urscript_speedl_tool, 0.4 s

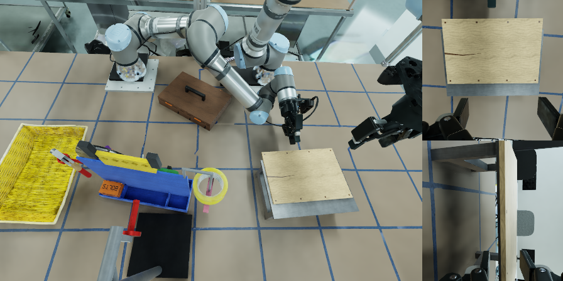R 372 675 385, 8 24 -97, 1 -97 -24, 37. L 398 401 224, 0 100 0, 100 0 9, 76. Camera 813, 5 87 49, 100 -5 0

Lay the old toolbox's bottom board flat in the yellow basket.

speedl(in_tool([0.000, 0.001, 0.000, 0.00, 0.01, 0.00]), a=5) # right
rq_move(151) # right
speedl(in_tool([0.000, 0.000, 0.000, 0.00, 0.00, 0.00]), a=5) # left
rq_move(34) # left
